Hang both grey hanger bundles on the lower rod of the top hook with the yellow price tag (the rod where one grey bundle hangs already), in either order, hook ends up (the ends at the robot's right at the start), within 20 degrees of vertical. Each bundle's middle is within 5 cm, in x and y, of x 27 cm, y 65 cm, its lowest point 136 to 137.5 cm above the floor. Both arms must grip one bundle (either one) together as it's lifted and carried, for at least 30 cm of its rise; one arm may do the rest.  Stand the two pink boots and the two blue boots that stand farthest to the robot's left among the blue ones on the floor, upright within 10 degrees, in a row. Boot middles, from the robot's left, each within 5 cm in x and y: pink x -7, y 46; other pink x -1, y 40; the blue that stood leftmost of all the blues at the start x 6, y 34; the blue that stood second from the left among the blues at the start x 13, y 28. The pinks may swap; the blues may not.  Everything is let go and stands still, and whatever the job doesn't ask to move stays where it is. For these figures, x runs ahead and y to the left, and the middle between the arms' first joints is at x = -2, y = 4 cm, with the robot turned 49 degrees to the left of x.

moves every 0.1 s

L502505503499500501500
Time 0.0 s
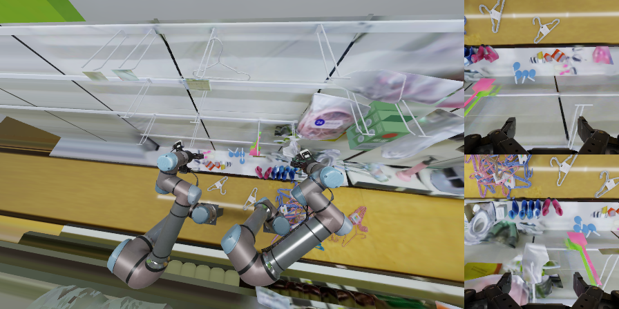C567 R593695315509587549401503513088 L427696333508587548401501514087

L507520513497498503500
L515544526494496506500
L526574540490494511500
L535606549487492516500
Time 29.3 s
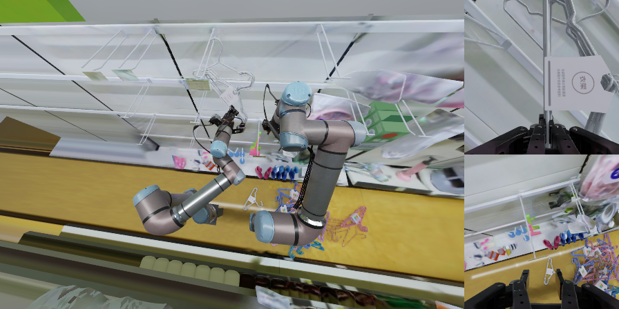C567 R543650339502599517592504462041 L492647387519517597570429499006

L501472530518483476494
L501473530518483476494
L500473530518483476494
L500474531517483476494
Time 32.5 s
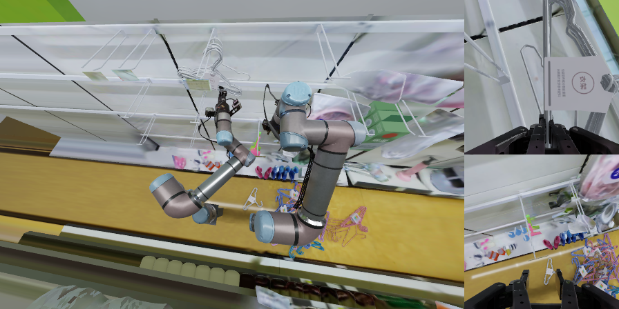C567 R543650339502599517592504462041 L477629403493492599532405495006

L510500498499500488494
L511499498499500489494
L510500499499500490494
L510500499499500491494
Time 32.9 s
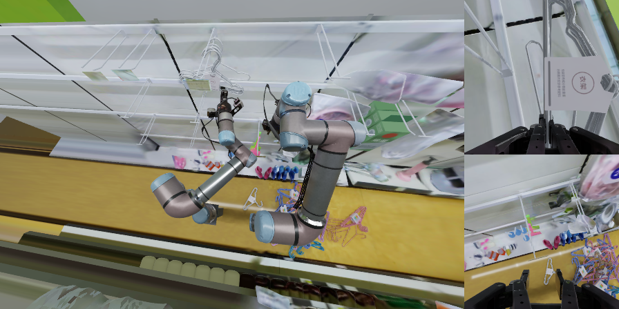C567 R543650339502599517592504462041 L480629403492493599523403495006

L509500499499500492494
L509500499499500492494
L508500499499500493494
L507500499499500493494
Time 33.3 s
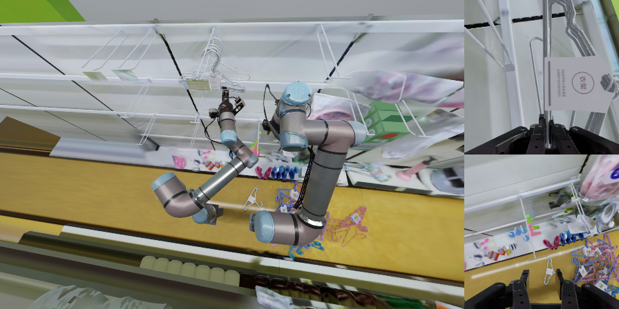C567 R543650339502599517592504462041 L482629403492495600517401496006

L507500499499500494494
L506500499499500494494
L505500499499500495494
L505500499499500496494
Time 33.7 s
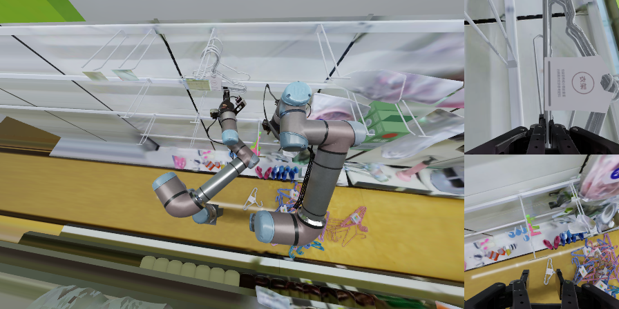C567 R543650339502599517592504462041 L483629402492496600512401497006

L504500499499500496494
L504501499500500496494
L504501499500500496494
L503502499500500496494
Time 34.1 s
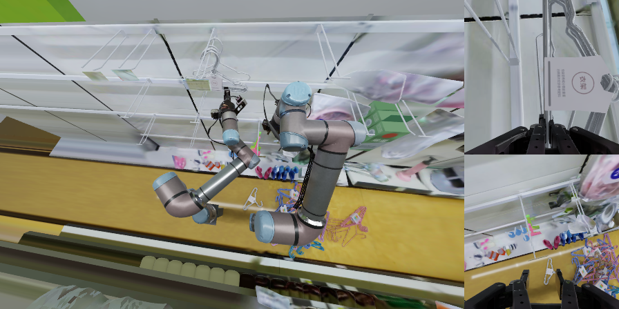C567 R543650339502599517592504462041 L484629402492497600508400497006

L503502499500500496494
L503502499499500495494
L504503500499500495494
L504503500499500496494
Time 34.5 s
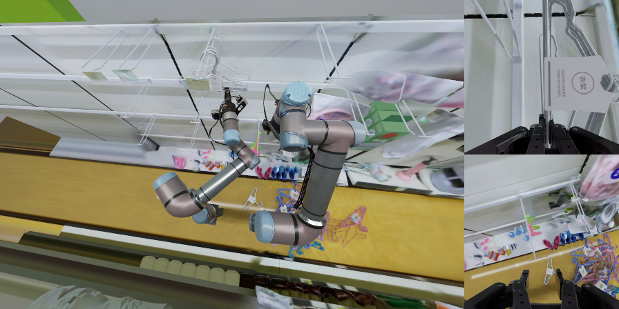C567 R543650339502599517592504462041 L485630402492497600505400498006

L503502499500500496494
L502501499
hold
hold
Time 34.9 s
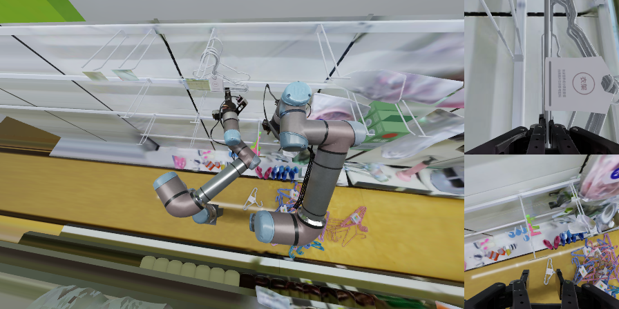C567 R543650339502599517592504462041 L486630402492498600502400498006

hold
hold
L500501500500500500531
L500501500499500500531
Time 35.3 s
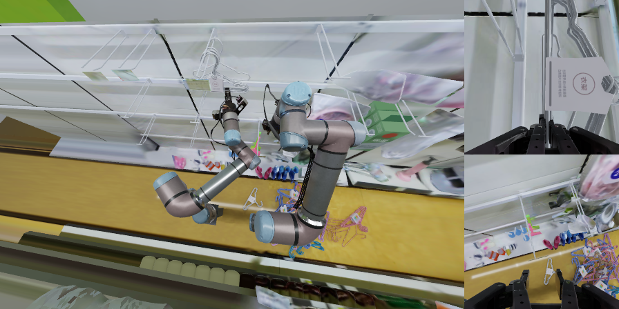C567 R543650339502599517592504462041 L486630402492497600501400497006

L500501500499500500531
L500500500499500500531
L501500494500500500526
L501499487500500500511
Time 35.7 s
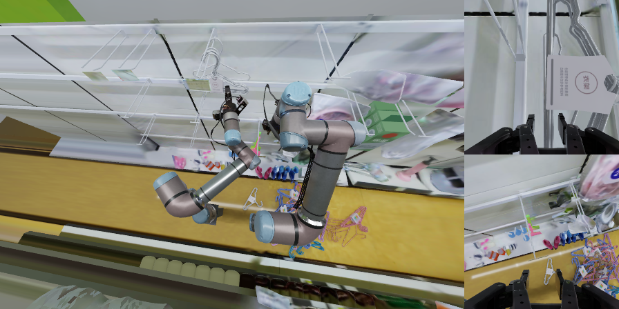C567 R543650339502599517592504462041 L486631402491498600502400498037

L501498481
L501498478
L501498478
L500499479
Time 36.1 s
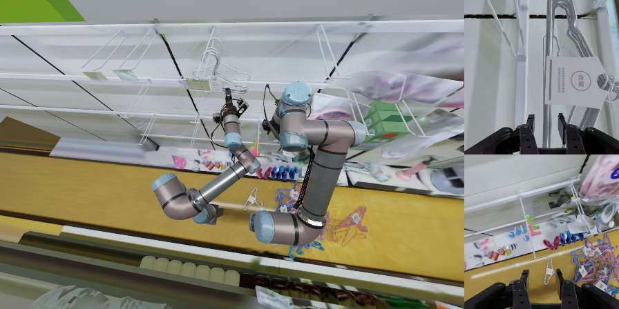C567 R543650339502599517592504462041 L486630397491498600502400498036

L500499483
L501487473
L502475463
L501476467
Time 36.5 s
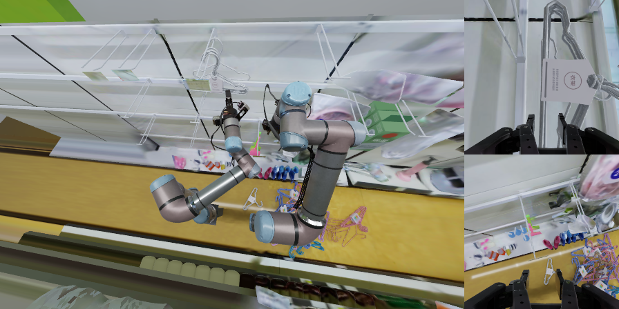C567 R543650339502599517592504462041 L487628391491498600501400498036

L501481475
L500488485
L499493492
L499496496
